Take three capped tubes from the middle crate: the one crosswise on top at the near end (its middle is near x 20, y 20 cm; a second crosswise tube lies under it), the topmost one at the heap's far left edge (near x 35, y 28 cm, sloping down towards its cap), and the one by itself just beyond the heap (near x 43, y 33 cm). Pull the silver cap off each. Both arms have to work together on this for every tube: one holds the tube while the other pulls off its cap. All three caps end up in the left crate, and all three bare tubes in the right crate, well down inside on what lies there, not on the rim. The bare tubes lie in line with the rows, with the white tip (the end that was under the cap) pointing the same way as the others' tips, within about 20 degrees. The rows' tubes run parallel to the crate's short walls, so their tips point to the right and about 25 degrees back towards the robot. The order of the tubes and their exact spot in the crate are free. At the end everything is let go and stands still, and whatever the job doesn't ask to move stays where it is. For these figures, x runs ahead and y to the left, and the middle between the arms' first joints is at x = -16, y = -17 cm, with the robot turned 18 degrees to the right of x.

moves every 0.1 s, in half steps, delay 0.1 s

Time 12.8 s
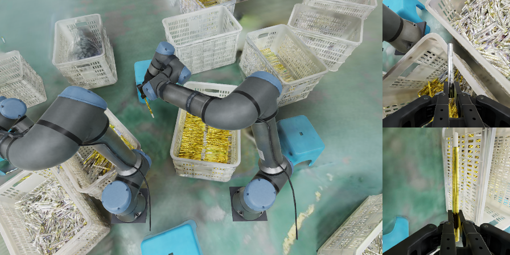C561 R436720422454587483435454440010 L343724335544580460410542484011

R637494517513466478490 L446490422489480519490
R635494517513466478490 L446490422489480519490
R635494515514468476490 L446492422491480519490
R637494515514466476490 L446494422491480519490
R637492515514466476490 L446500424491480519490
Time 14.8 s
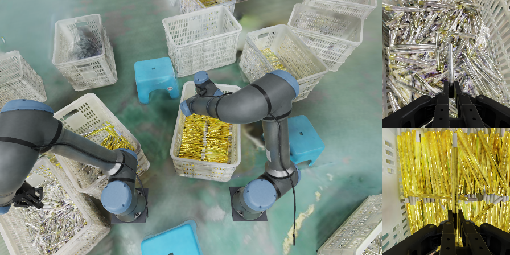C561 R521777432514599498485500401009 L311769289528586458417500444011

R500570500 L502534500
R500548500 L502526500
R500518500500500500520 L500512500500500498514
R500508500500500500520 L502506500500500498513
R500502500500500500520 L500502500500500500513
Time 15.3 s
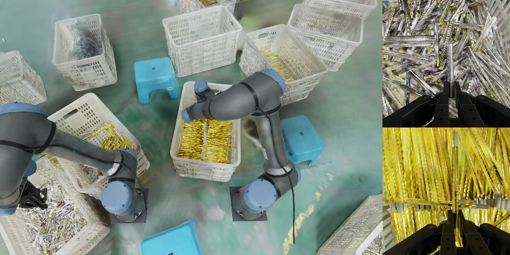C561 R521790432514599498485500401015 L311776289528586458417500444015

R500502500500500500510
hold
hold
hold
R500486500 L500480500
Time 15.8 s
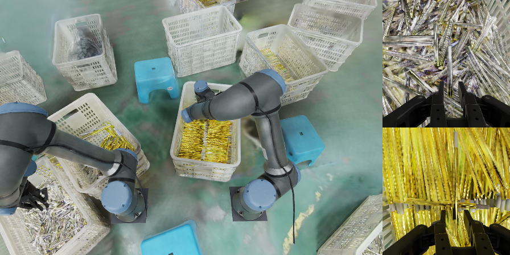C561 R521791432514599498485500401030 L311776289528586458417500444024

R500470500 L500460500
R500432500 L498412500
R498406502 L498380502
R498380502 L498352502500502500500
R498372502 L499348504500504500500
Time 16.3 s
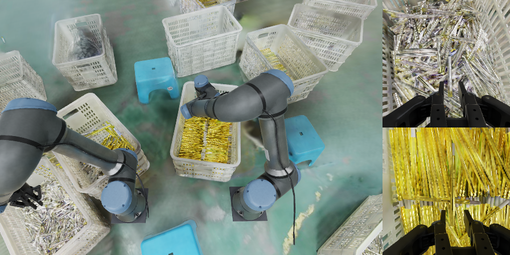C561 R522778432514599498485500401030 L312760289529586458417500444024

R498366502 L508350515505514497500
R498366502 L515356524507524495500
R498366502 L528380542512540490500
R498364502 L535400553514550486500
R490366499499504504500 L545436567519560482500
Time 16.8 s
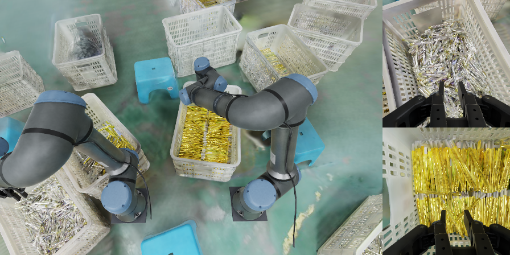C561 R522749432514599498485500401030 L316729294525587458409507460024

R482368496499506506500 L549458569521564481500
R467376491497512510500 L552484572521568479500
R457380490494516511500 L552492574521570479500
R437394485492524517500 L554496574521570481500
R428406482489528521500 L554496574521570481500
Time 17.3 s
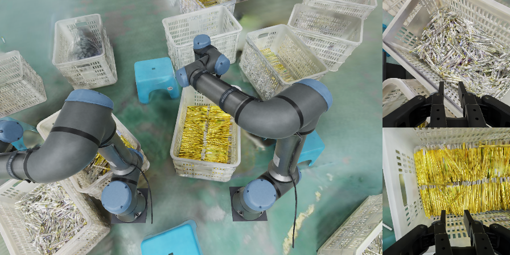C561 R514718430506600493475495403030 L328722312517591461406527520024

R416426478488532525500 L554496574521568481500
R410438477486534524500 L552496574521568479500
R405454474486536524500 L554496574521568479500
R403462474486536526500 L554496574521570479500
R401468474486538526500 L554498574521570481500
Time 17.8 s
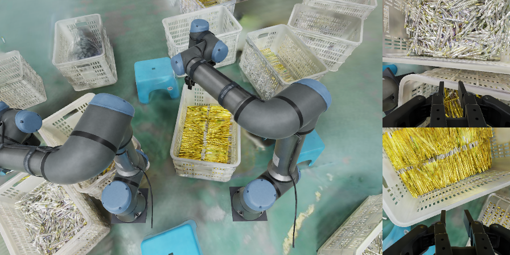C561 R495705426486598484454480414030 L339721327513594468432532566024

R400466476486538528500 L554496572521570481500
R400464476486538526500 L554500572519568478500
R402466476486536526500 L556502573519568478500
R403464474486538526500 L555526570519566480500
R403464474486538528500 L555544566521566481500
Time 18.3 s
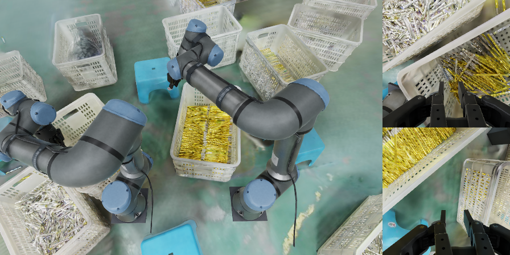C561 R473698421460590482437459434030 L352721344514596476483526595024

R403464474486538528500 L550584549516554484500
R403464474486536528500 L545608537514544486500
R403464474486536526500 L534636517507526491500
R403464474484538526500 L527642506505518495500
R402464476484538526500 L519650493502506498500
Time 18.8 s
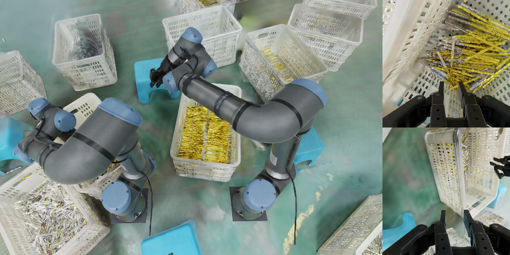C561 R448690415435575490432437463030 L362747353517597481522515596024

R404466476484538528500 L516650488
R408470477486534526500 L512648486
R416474478487532522500 L512644486
R436480483492524517500 L512610490
R455486488494518511500 L509580493
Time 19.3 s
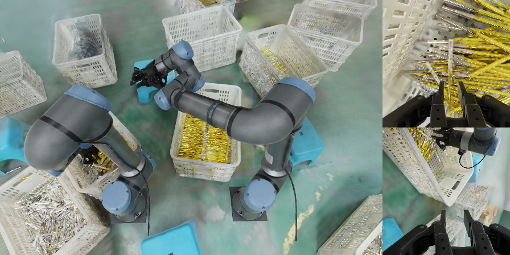C561 R429683410421562501439422486030 L365778351517597482523514596024

R478494495497508506500 L503536496
R490498497 L502516498
hold
hold
hold
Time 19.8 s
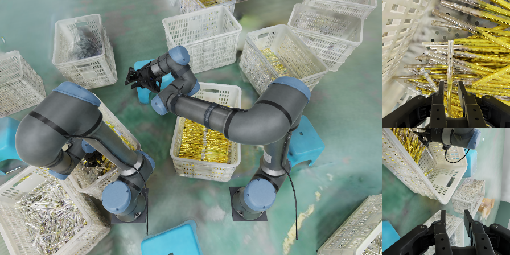C561 R425682409419559504441420491030 L366785350517597482523514596024

L505518497498500498500
L507538493499498494500
L512560488499498494500
L514566488
L512550490
L507532493
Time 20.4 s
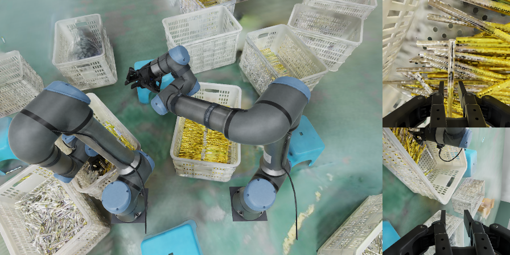C561 R425682409419559504441420491030 L368795348520596482522514596024

L503512496498500498477
L502508498498500498477
L498502500500500500479
L498502500500500500490
L498490502500500500490
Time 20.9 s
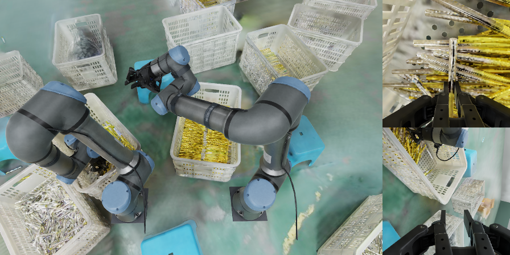C561 R425682409419559504441420491030 L369798347520596481522514596011

L498478502500500500490
L497442504
L495416503500498500490
L497382510497486495490
L494368515495476493490
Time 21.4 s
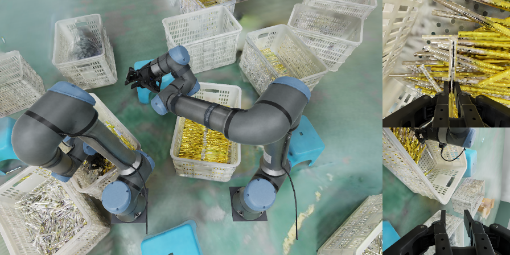C561 R425682409419559504441420491030 L369787347522596481521515597011

L493358519493468491490
L493360519493468489490
L495366523492460487490
L496370528490456484490
R482512501 L499386538486446482490
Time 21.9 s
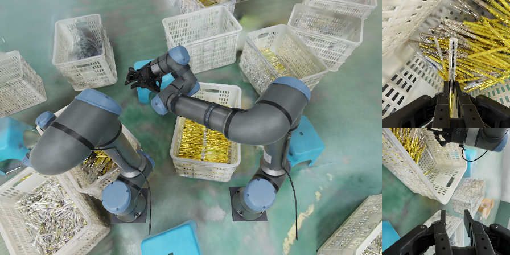C561 R425682409419559504441420491030 L368755352535592482497520598011

R465526501 L500398544487442480490
R435550505 L503420553485434478490
R419564505 L502434557483432475490
R404572507 L503454563482428473490
R406572505 L503464565482426471490
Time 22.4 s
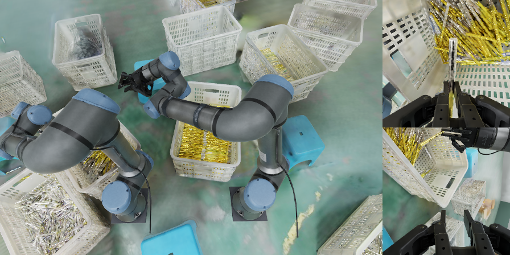C561 R413690410419558504441419491030 L369735363557582495456536582011

R406572507 L505472567482424471490
R406572505 L505472567482424473490
R406572507 L503474565481426475490
R406574505 L503474563483428475490
R424562506 L503480549487446480490
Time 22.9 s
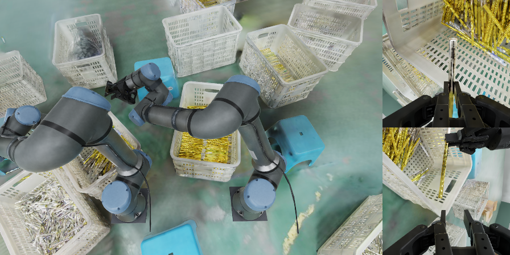C561 R391706411419558504441419491030 L370728378569569523428558539011

R441550504 L501484536492460485490
R471526504 L500492516497482494490
R488514500 L499496506498492498490
R500506500
R500504500
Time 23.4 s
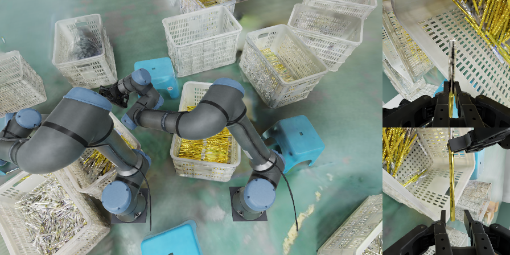C561 R381713411419558504441419491030 L371726384568565535427566519011

R500504500
R500504502
R500504502
R500504502
R502506500
R502506500
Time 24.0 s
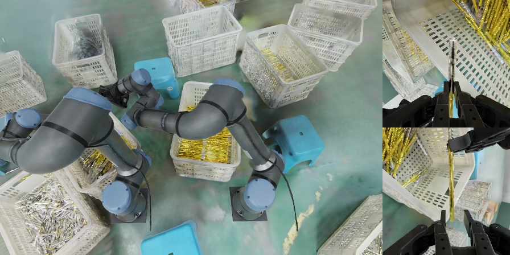C561 R381713411419558504442419491030 L371726384568565535427566519011

R502506500
R502504502
R502504502
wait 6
R486510500
R472518500
R451530501
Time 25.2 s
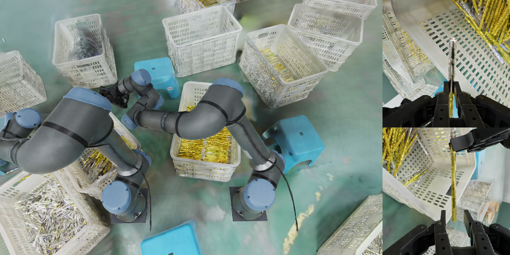C561 R380714412419559504441420491030 L371726384568565535427566519011

R443536502502498500500
R451532501
R466522499
R482510497500500500470
R490504499500500500470
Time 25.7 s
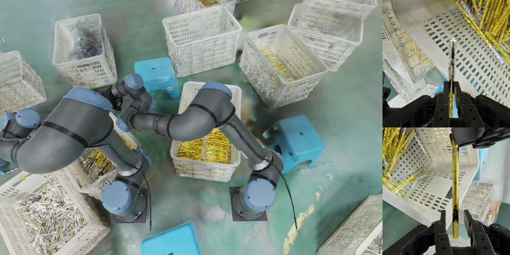C561 R370721412419559504441420490028 L371726384568565535427566519011

R498500498500500500472
R498498498500500500488
R498498500500500500490 L499502494
R498498500500500500490 L498502488
R499498504500500500490 L498504473
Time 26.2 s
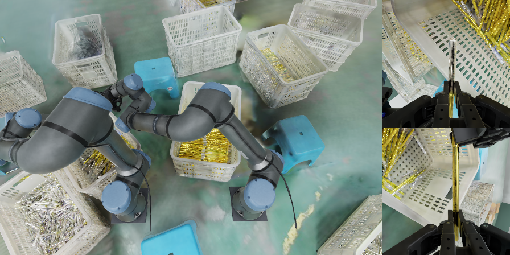C561 R370721412419559504441420490010 L370726384568565535427566519011

R499498506 L497506463
R501496510 L497508453
R500496512 L497510449
R501496510 L498508457
R499498508 L498506469
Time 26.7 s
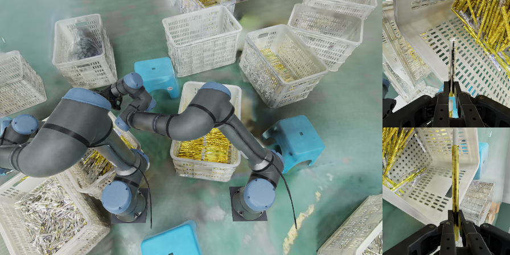C561 R370721414419559504441420490010 L369728375568565535427566519011

L500502486
L501500494
hold
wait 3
R520498499501496496490 L495500491500498502490
R538498499503490492490 L488498484497496504490
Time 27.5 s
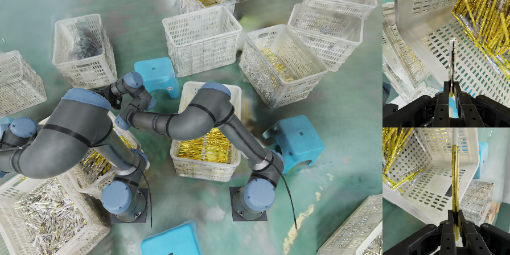C561 R370721415419559504441420490010 L369728372568565535427566519011

R581496499508480487490 L474496470497490510490
R605494499511472481490 L465494461494486513490
R630494498511468477487 L451494445494482517490
R632492498513468478490 L448494436490482517490
R635492499513468478490 L443492431489480519490
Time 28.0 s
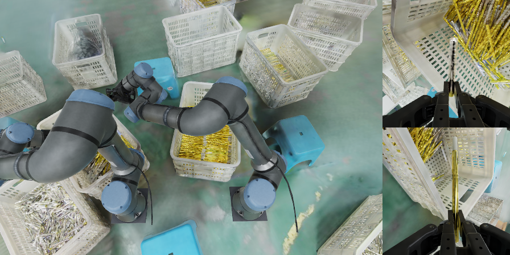C561 R391721415428569494434429473009 L362727363558572538420560509011

R635492499513466478490 L445492432489480521490
R633490501514466476490 L443492431491478521490
R635492501514466476490 L443492431491478521490
R635492501514466476490 L443492431489478519490
R635494499513466478490 L443492429489480519490
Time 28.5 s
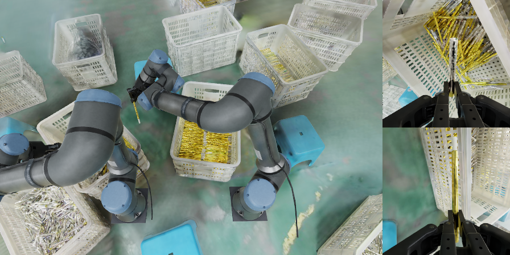C561 R423720415446583485433447449009 L349725347539583540412546490011

R635494499513466478490 L443492429489480519490
R635494501513468478490 L443492429491478521490
R635492501514468476490 L443492431489478521490
R635494501514466476490 L443492429489478521490
R635494499514466476490 L443496429489480519490
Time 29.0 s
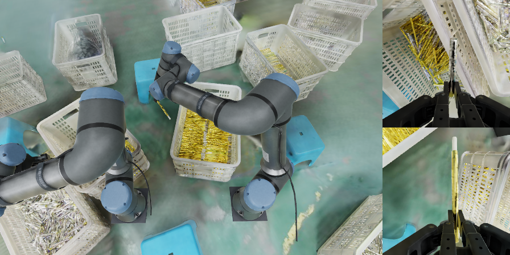C561 R454719415468593482441465427009 L336723331518591538409530472011

R637494501513466478490 L443500429491480519490
R635492501513466478490 L445512432491480519490
R637494501512466475490 L445520432489478521490
R635502501512468475490 L448538436489480519490
R635510501514468476490 L450548438492482517490
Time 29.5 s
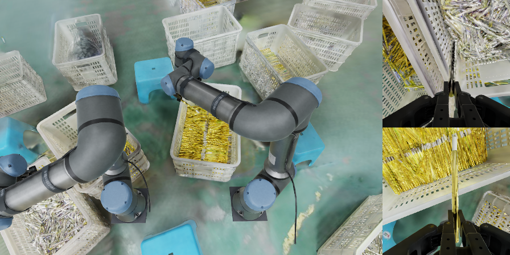C561 R485719415491599486459483410009 L323725315498595531412513455011

R629534502513468478490 L459568448494484513490
R623554501513470480490 L466578455494486511490
R601588502510474483490 L476590468495490509490
R583608500508480485490 L481594475497494508490
R555632500505486491490 L488600486
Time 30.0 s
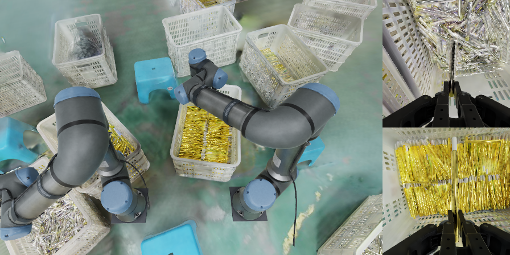C561 R513731416510599496480498402009 L315742305485596525416501445011

R536642499503492494490 L491602491500496502490
R516650500 L496602497
R508650499 L500602500
R502652500 L502592500
R502650498 L502582500
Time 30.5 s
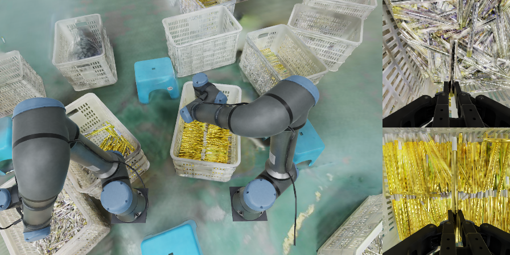C561 R519768416513599498485500401009 L314767303483595525417500444011

R502628498 L500560500
R502606498 L500546500
R500568500 L500528500
R502546498 L500522500
R502518498500500500520 L500512500500500500514
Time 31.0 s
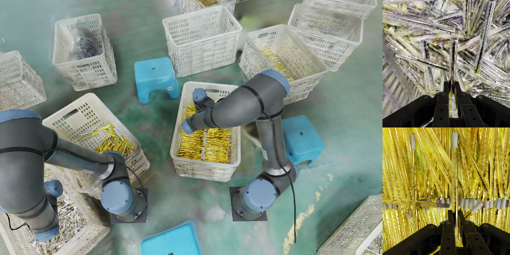C561 R519790416513599498485500401009 L314777303483595525417500444011

R502508498500500500520 L500508500500500500508
R500500500500500500520 L500502500500500500508
R500500500500500500510
hold
hold
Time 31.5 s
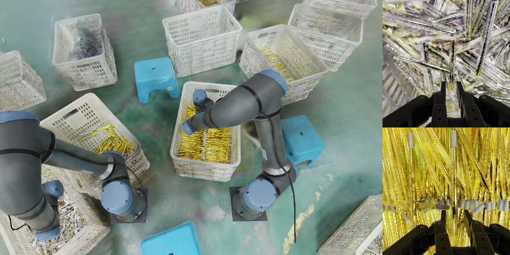C561 R519791416513599498485500401030 L314778303483595525417500444018

hold
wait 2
R500484500 L500480500
R500468500 L500460500
R500428500 L498414500
R500402502 L498384500
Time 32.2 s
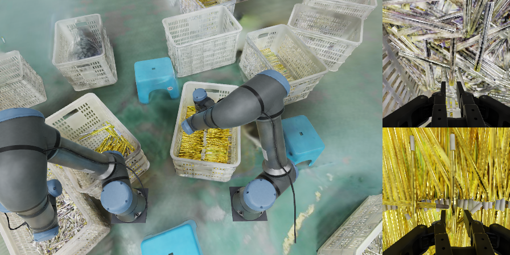C561 R519786415514599498485500401030 L314772303483595525417500444018

R498374502 L498354500498502500500
R498366502 L500350502
R498360502 L506350517494508499500
R498362502 L512356532492512501500
R498362500 L524376558484522500500
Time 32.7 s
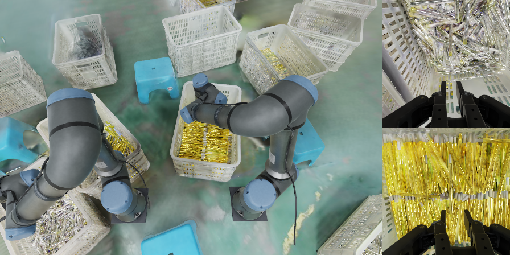C561 R519759416514599498485500401030 L315741305485596523416500446018

R496362499 L532392573480526499500
R486362498499504504500 L541428595472534496500
R476366499497508506500 L542450603470538498500
R458374496494516511500 L547478612468542496500
R446382496492522515500 L547488612470542496500
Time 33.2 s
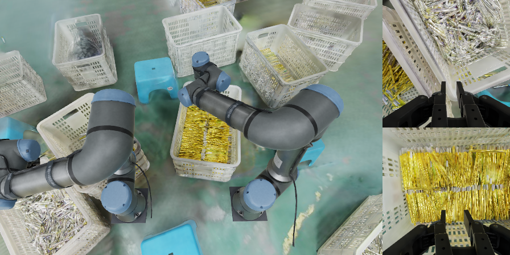C561 R516728415511599496481498402030 L323722324491599507405493469018

R428400494489528521500 L549494612468540496500
R420414493489532523500 L549496612468540498500
R408436491486536526500 L549496612468542498500
R404448491486538526500 L547496612470542496500
R398460492484540528500 L547494612470542496500
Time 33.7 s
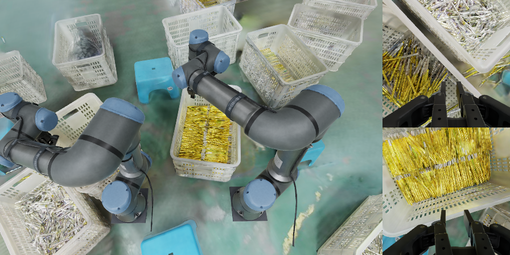C561 R499707414492599486460484410030 L334721350492599485400493504018

R398462492486540528500 L547496612468540496500
R396466491484540530500 L547506612468542496500
R396464491486540528500 L545516609468542496500
R396466493484540528500 L539550594470540496500
R396464491486540528500 L533576581472536498500
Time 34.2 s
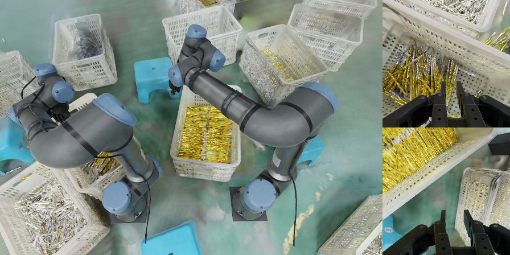C561 R475699412464592482439462430030 L345723375487592464407502538018

R398468492484540530500 L520614545480528497500
R398466490484540528500 L509632521486520498500
R398466492484540528500 L496648487492510499500
R398466490484540528500 L491648475
R398468492484540530500 L487646464
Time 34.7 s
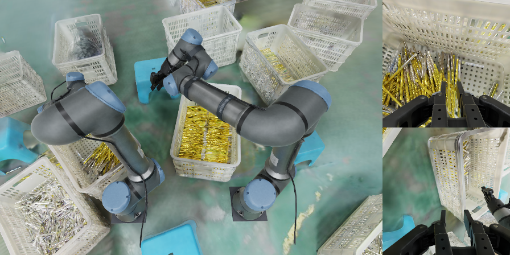C561 R452691411439578487432440457030 L348750382481587455415509553018

R400466492484540528500 L487646464
R404470493484538526500 L487642464
R410470493486536524500 L487638464
R432480494489528521500 L490606472
R450484495492520515500 L493576481
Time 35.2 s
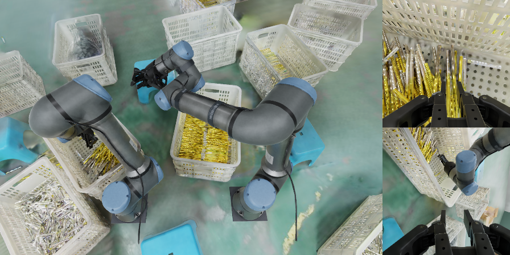C561 R430683410422562501439422486030 L344783374481587455415509553018

R476494497495508505500 L497536492
R490498497 L501516496
hold
hold
hold
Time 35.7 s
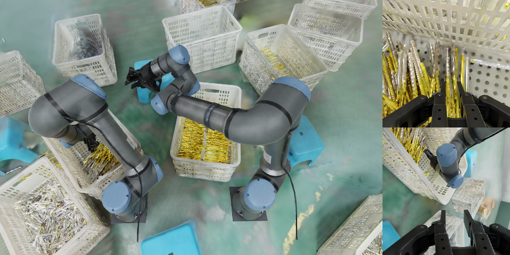C561 R425682409419559504441420491030 L344790373481587455415509553018

L497518490
L495536479
L490554470
L488558468
L489546474
L494528483
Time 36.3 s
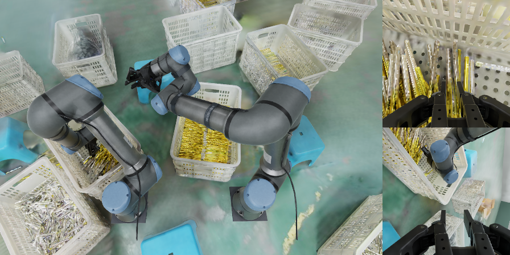C561 R425682409419559504441420492030 L342799368481587455416509553018

L497510494500500500482
L499506496500500500482
L498502498500500500483
L500502500500500500490
L501492504500500500490
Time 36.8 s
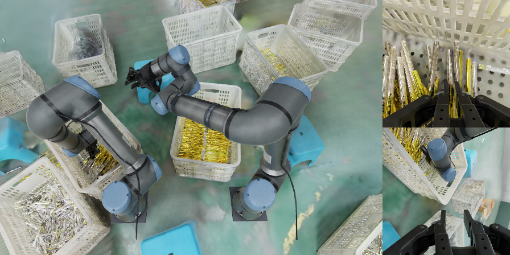C561 R425682409419559504441420491030 L342802366481587455416509553010

L503482508500500500490
L507452519
L508428527
L512392532501498496490
L514372530497496494490
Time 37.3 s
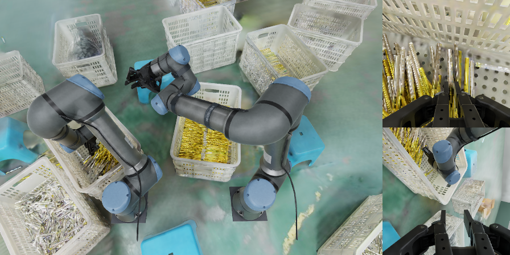C561 R425682409419559504441420491030 L343793369482587454416510553010

R482512501 L512354526495494491490
R463526503 L513354520495494491490
R433548505 L516354518496494487490
R417562504 L520356519494494485490
R404570505 L531364523489490478490
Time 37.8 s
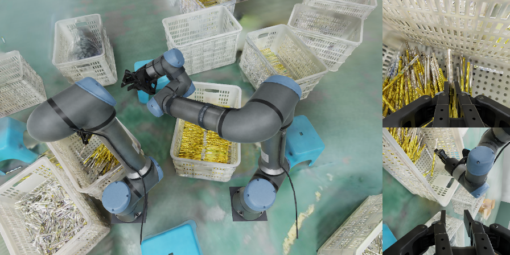C561 R415689410419559504441420491030 L348757374493586449415521548010

R404570507 L541370524487486476490
R404570507 L555384528482482467490
R404572505 L563394527481482463490
R406572505 L569416530478480458490
R406570505 L573430528478478458490
